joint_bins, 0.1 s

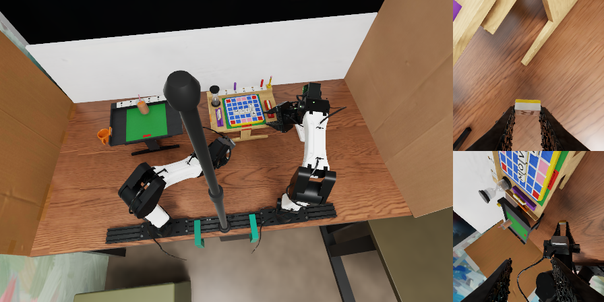R joints -16 82 84 -70 -52 55, 320 -203 301, 44 69 -58, -67 -18 -72, 37. L joints -50 90 50 -10 -23 15, 305 -3 106, 67 -18 -72, -65 -61 -46, 21. Camera -194 -10 1011, 48 -3 -88, -10 -99 -2

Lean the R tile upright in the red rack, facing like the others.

132 138 138 120 123 143 100 128 127 126 140 130 110 23
